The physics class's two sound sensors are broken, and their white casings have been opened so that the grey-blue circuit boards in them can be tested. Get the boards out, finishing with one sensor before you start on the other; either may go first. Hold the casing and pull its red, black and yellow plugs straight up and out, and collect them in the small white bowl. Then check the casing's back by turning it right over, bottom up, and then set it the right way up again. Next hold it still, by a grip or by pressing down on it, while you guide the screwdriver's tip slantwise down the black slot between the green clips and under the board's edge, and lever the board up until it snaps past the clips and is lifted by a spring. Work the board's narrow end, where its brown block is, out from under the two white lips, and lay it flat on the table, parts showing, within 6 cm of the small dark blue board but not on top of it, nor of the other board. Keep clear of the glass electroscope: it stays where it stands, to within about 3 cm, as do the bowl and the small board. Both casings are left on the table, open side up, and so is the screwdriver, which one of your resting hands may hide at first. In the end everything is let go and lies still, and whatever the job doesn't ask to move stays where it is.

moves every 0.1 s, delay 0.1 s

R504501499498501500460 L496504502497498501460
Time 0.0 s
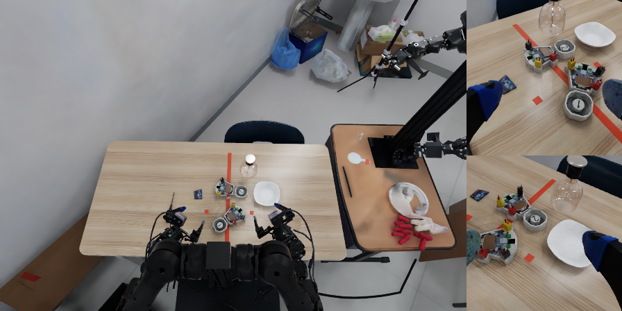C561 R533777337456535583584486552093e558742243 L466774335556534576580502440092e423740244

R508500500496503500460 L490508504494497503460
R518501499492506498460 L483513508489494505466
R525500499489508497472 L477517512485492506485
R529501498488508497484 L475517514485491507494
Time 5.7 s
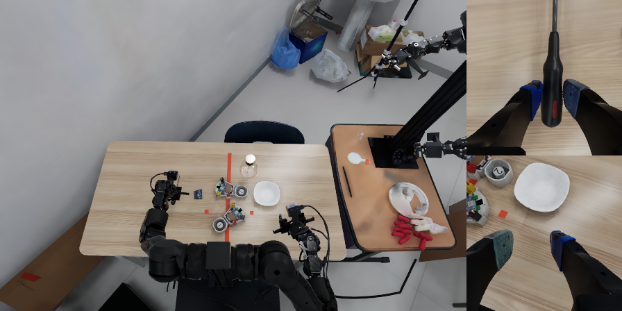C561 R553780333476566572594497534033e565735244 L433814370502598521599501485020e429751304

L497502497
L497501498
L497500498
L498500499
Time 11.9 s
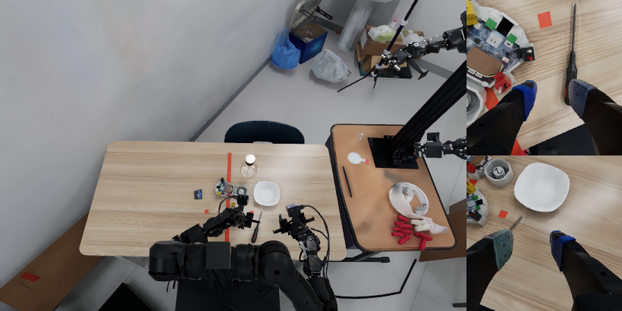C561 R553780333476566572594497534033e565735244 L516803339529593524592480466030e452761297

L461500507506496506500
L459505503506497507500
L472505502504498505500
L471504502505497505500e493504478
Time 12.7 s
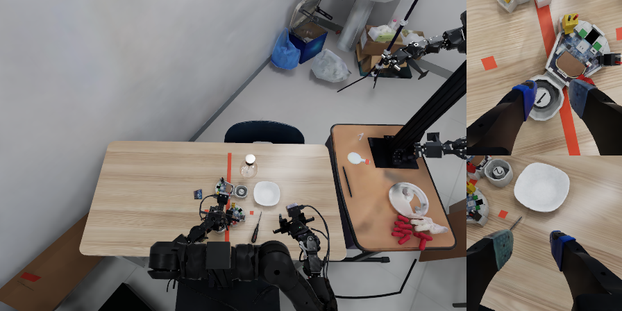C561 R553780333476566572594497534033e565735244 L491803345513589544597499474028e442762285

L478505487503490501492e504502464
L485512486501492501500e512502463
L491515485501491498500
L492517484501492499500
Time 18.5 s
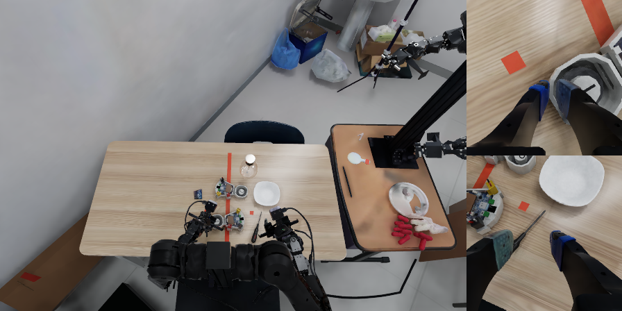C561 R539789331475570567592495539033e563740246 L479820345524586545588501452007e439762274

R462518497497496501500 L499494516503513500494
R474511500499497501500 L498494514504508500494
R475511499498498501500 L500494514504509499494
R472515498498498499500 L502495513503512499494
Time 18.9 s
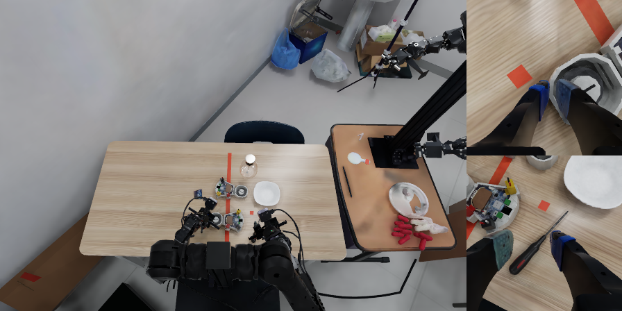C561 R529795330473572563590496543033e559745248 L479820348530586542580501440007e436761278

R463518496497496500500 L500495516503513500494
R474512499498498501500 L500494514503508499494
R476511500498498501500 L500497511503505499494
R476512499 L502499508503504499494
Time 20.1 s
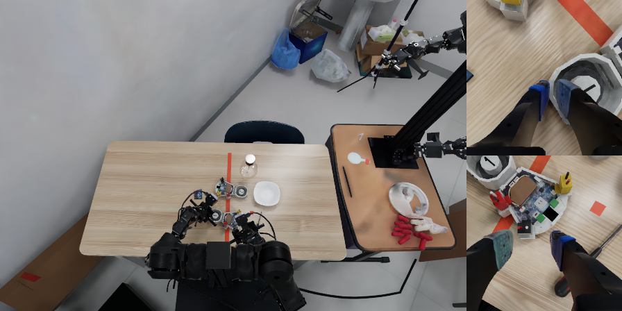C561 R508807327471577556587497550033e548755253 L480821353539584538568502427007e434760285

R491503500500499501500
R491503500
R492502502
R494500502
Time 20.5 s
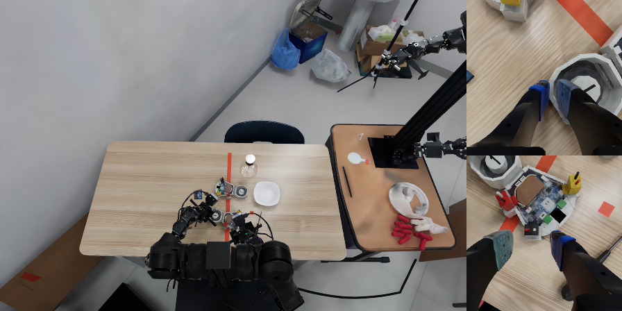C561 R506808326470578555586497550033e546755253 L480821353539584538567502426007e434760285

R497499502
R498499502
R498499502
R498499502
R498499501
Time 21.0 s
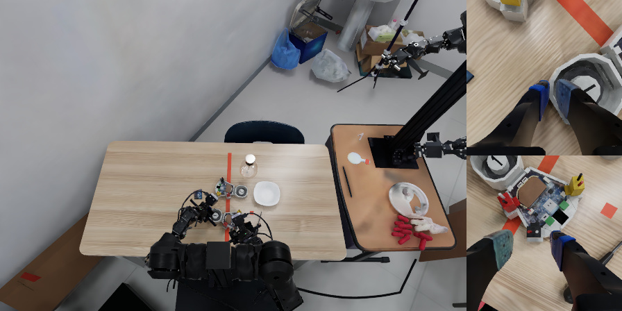C561 R505809327470578555586497550033e546756254 L480821353539584538567502426007e434760285

hold
hold
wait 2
R499505502500499499500
R498510503
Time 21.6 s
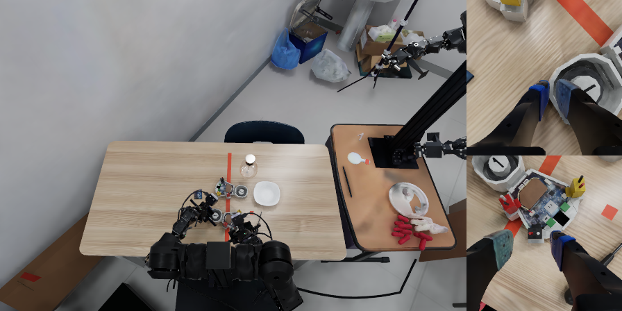C561 R504809327470578556586497550033e546756254 L480821353539584538568502426007e434760285

R498518503
R498524503
R499522501
R499517500
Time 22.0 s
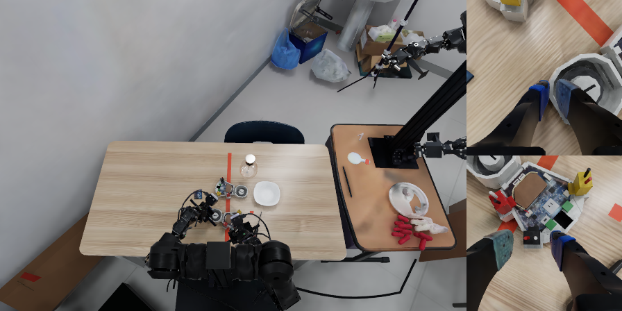C561 R504816328470578556586497551033e544757256 L480821353539584538568502426007e434760285

R499508500499500500467
R500503499499500500467
R499500500500500501481
R500500500500500500486
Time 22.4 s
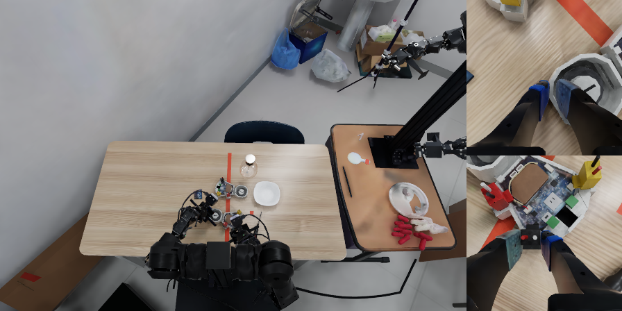C561 R504819328470578555586497551015e543758257 L480821353539584538568502426007e434760285

R500500500500500500486
R500500500500500500486
R500490500
R500481500
R506464507
R512454512
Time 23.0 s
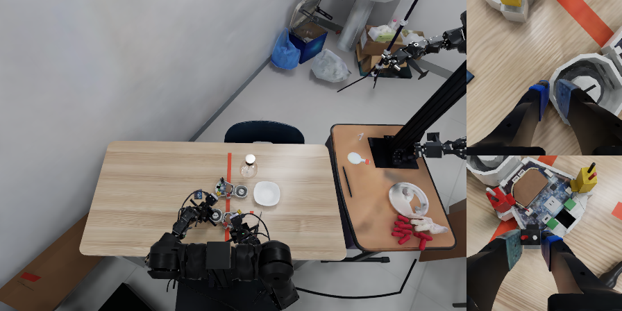C561 R503814329470579554586497551015e544758257 L480821353539584538568502426007e434760285

R524468521
R529486525
R534497527
R523498518
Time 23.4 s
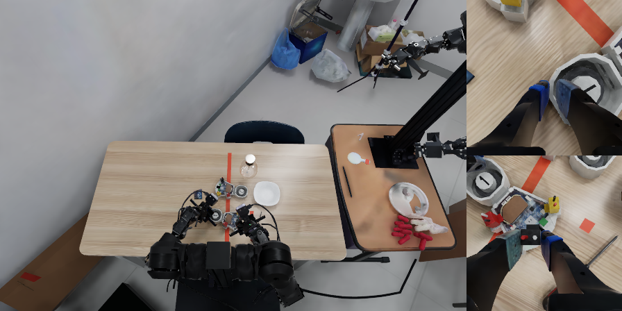C561 R510804335468577555586499551015e548757259 L480821353539584538568502426007e434760285

R523500519
R525501521
R535500529
R524499520
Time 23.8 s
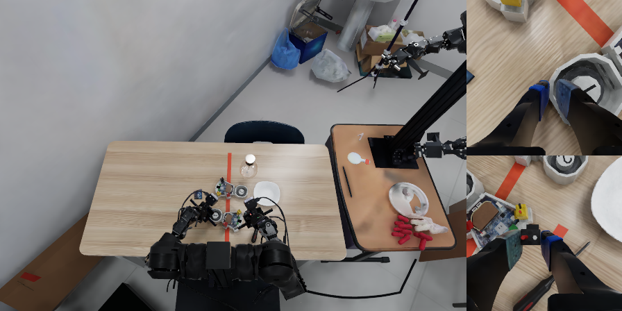C561 R519804343468578555586499551015e551757265 L480821353539584538568502426007e434760285

R523499519
R525501521
R535500528
R524498520
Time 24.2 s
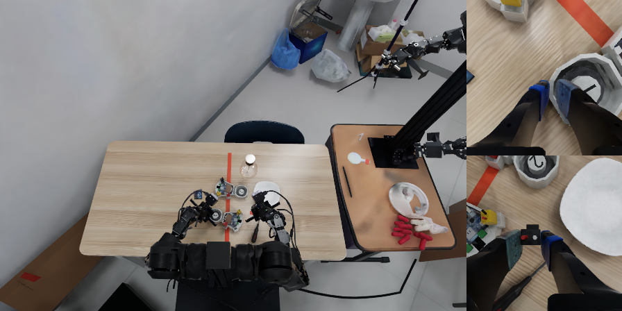C561 R526805349469578554586499552015e554757270 L480821353539584538568502426007e434760285

R523498520
R525499523
R534499529
R524497520
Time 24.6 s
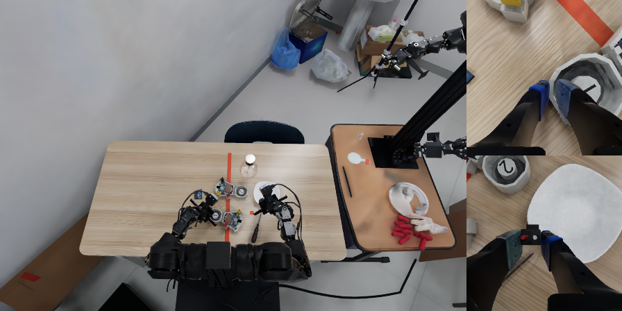C561 R536805358469578554586498552015e556756278 L480821353539584538568502426007e434760285

R520501521
R520507525
R524509530
R510516527e499491533
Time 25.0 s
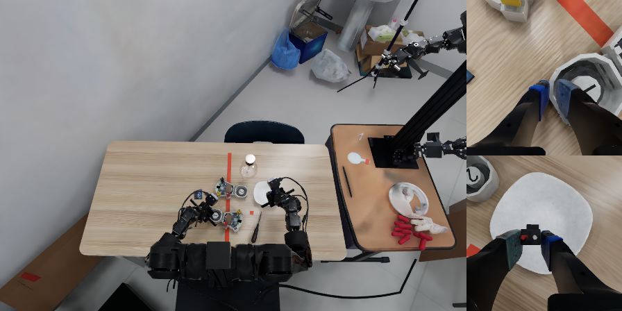C561 R545807366470578555586497551015e557755287 L480821353539584538568502426007e434760285

R498523525e492492534
R492527520
R493520517
R493513514
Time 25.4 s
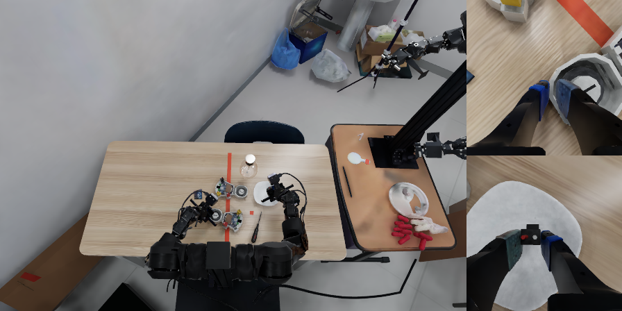C561 R545815375470578555586497550015e555752298 L480821353539584538568502426007e434760285

R496506509500500500514
R499502503499500500510
R501499501500500500507
hold
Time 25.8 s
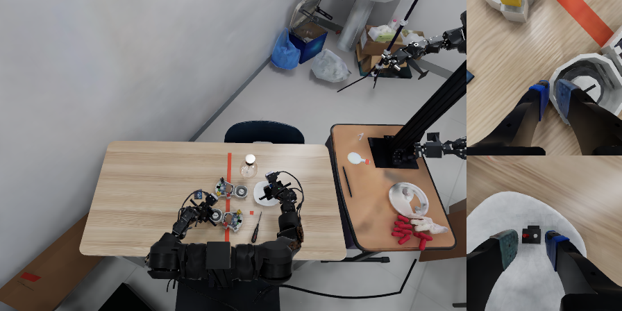C561 R543818378470578555586497550024e551751304 L480821353539584538568502426007e434760285

hold
R501501499
R501495499
R501490499
R501478500
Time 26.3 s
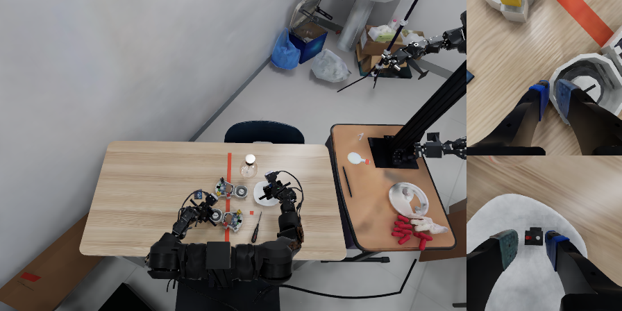C561 R543817378470578555586497551024e551751303 L480821353539584538568502426007e434760285

R503471499
R492479490501499500508e514502481
R481493480501498500508e511505476
R477505472498496499505
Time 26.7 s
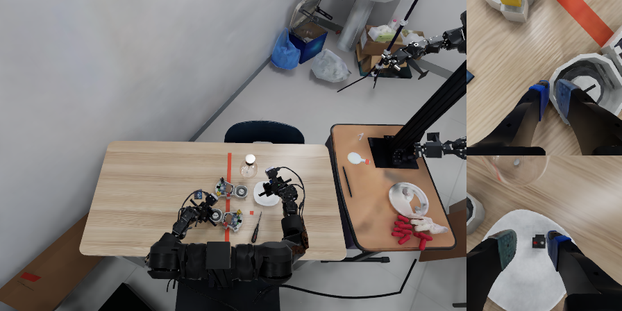C561 R541807378470577557586497550029e555752298 L480821353539584538568502426007e434760285

R474506471498497500500
R474503473500498500500
R472503471499497500500
R471503470499497500500
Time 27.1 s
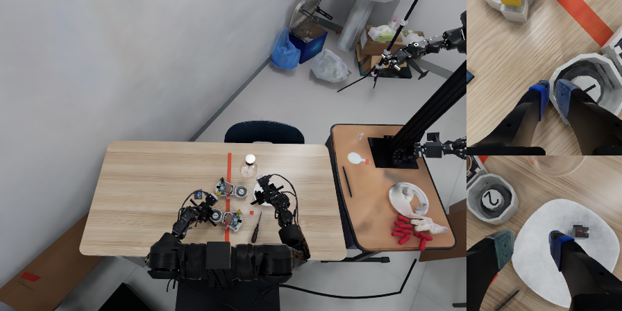C561 R531807368468577555585497553031e556755289 L480821353539584538568502426007e434760285

R470503471499497500500
R469503471499496500500
R472503473499497500500
R476502476499497501500
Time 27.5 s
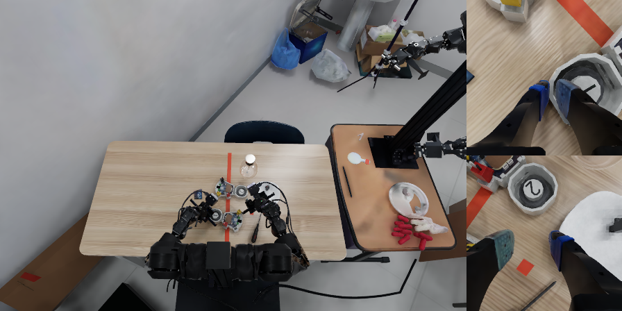C561 R520808359467577554582496556031e555757282 L480821353539584538568502426007e434760285

R480502479
R484502484
R487502487
R490501490
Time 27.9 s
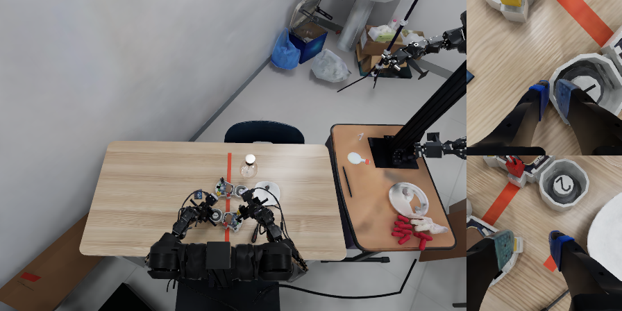C561 R513808352465577553581497558031e554758278 L480821353539584538568502426007e434760285

R493501491499499500500
R493501492
R493502492
R493502492
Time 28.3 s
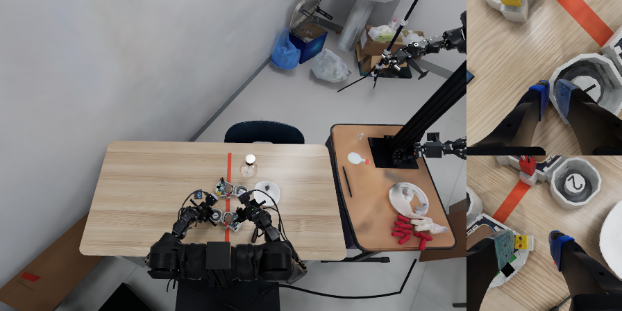C561 R511808350465577553581497559031e553758277 L480821353539584538568502426007e434760285

R493501492499499500500
R493501493
R495501495
R498501497
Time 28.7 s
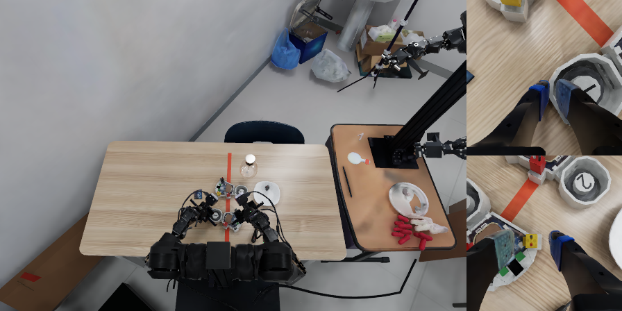C561 R509808348464578552580497560031e552758276 L480821353539584538568502426007e434760285

R499501498
R499501498
R500501498
R500501498
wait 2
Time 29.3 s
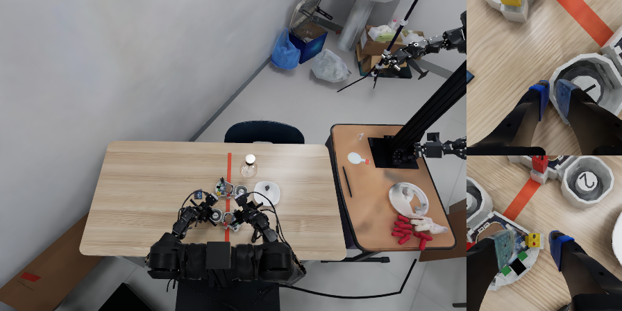C561 R508808348464578552580497560031e552758276 L480821353539584538568502426007e434760285

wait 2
R500505500
R500511499
R500520498
R500525498
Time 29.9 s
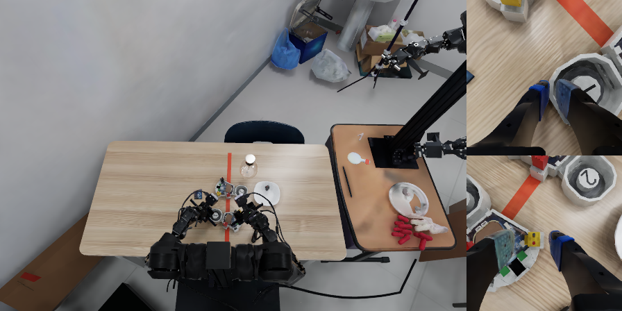C561 R508811348465578552580497559031e552759276 L480821353539584538568502426007e434760285

R500523498
R500517500
R500507502501500500469
R500501503501500500469
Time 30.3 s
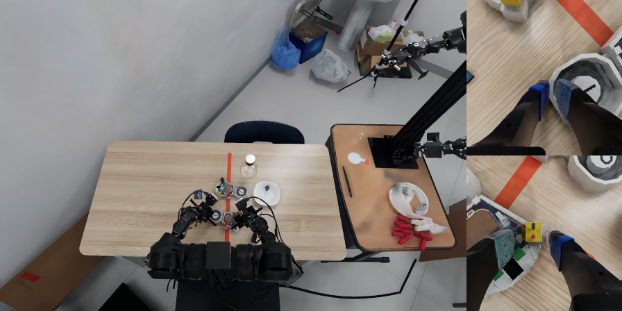C561 R509819346465578551580498559025e550759276 L480821353539584538568502426007e434760285

R499498503501500500482
R500498503501500500482
R500498503501500501482
R500489503
R500480503
R506463507
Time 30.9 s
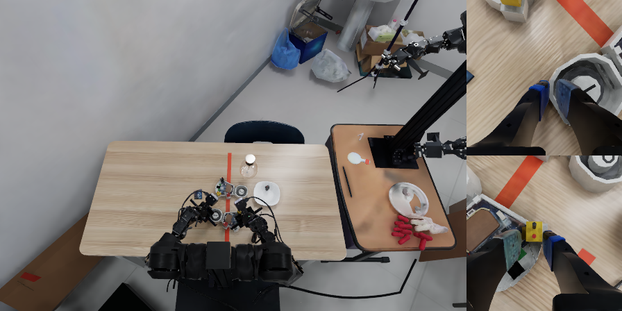C561 R508818346465579550580497560019e551759276 L480821353539584538568502427007e434760285

R514452511502502501490
R528467517502503499490
R533486519502503499490
R539497520500504499490
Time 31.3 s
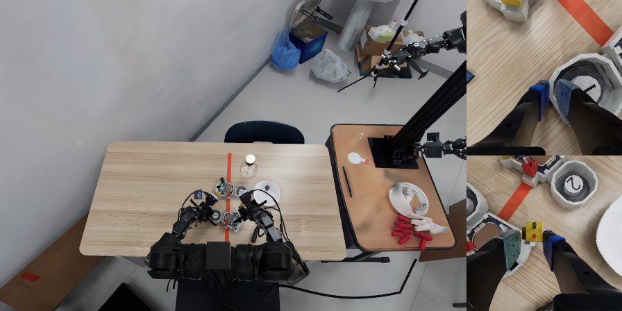C561 R514804350464577552581498558019e555757276 L480821353538584538568502427007e434760285

R538498521500504499490
R538498523501504499490
R538498522501504499490
R526498515501503499490
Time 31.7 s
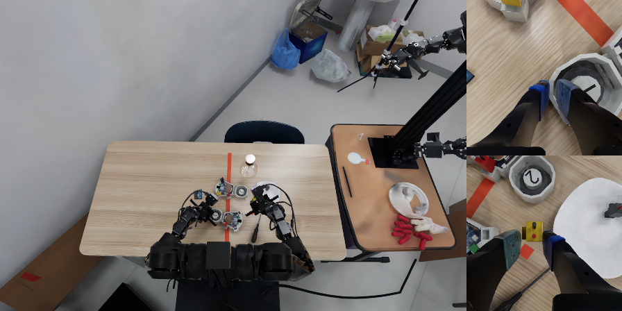C561 R527805356467578553583498555019e559755280 L480821353538584538568502427007e434760285

R522502518501503500490
R523507522
R528508525501504500490
R514515525501503500490
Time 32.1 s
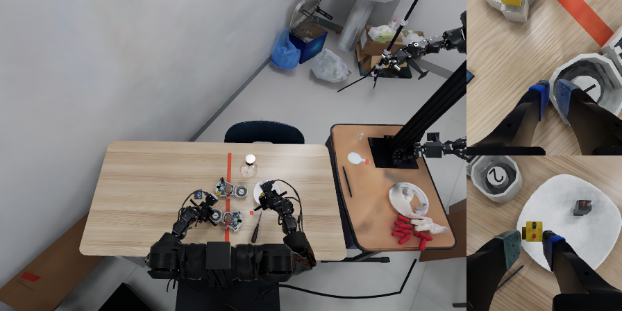C561 R537807363469578554585498552019e560754285 L480821353538584538568502427007e434760285

R498523524
R490525520
R490518517
R493513515
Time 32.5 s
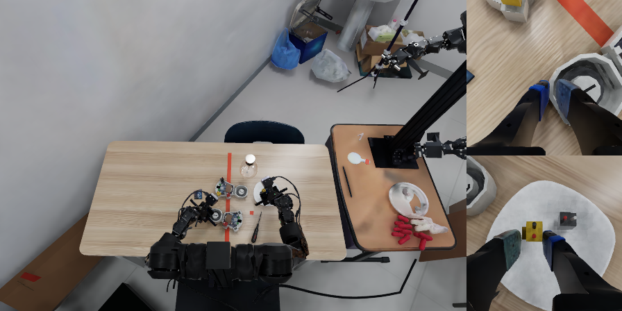C561 R538815370470578555586497551019e555754293 L480821353538584538568502427007e434760285

R495506509500500500514
R497501504500500500506
R499498502
hold
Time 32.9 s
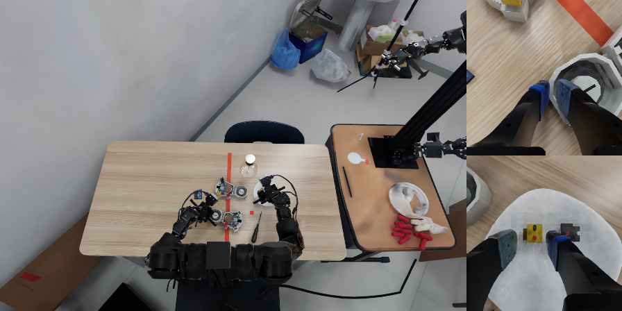C561 R536818374470578555586497550026e552754298 L480821353538584538568502427007e434760285

hold
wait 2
R500494500
R500488500
R501478500
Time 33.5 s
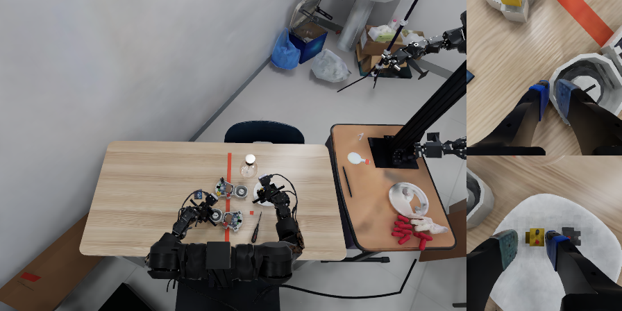C561 R535816374469578555586497551025e552754297 L480821353538584538568502427007e434760285

R505472498
R495480487501497501508
R485493475502493501508
R483505468500492501505
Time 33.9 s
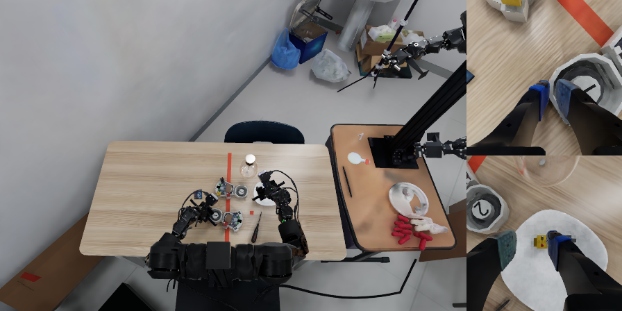C561 R532807373467576556584497554029e555754293 L480821353538584538568502427007e434760285

R483506467500492501500
R481504467501491501500
R479504465500490501500
R479505465500490501500
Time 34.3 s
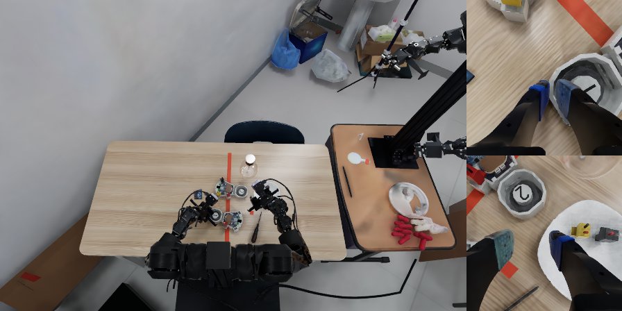C561 R525807362459574553577497563031e557755285 L480821353538584538568502427007e434760285

R479504466501490501500
R478504464500490502500
R478504464500490502500
R478503465501490501500
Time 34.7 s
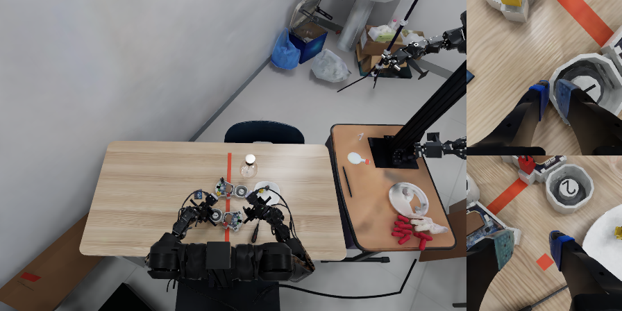C561 R516808351451572549569497573031e559755278 L480821353538584538568502427007e434760285

R478503465501490501500
R479503466500491502500
R483504471500493501500
R487503476500494501500
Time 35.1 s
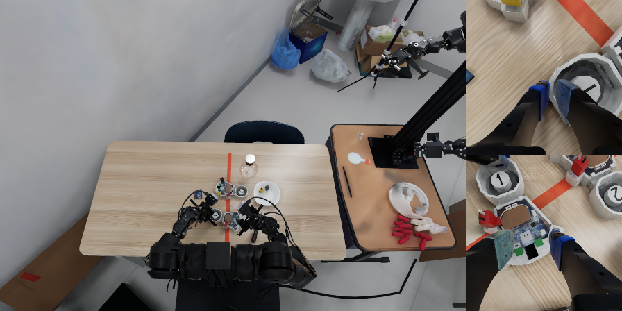C561 R507808339443570544559497581031e560754272 L480821353538584538568502427007e434760285

R489502480499495501500
R492502483499496500500
R495502488500497500500
R496503490500497500500
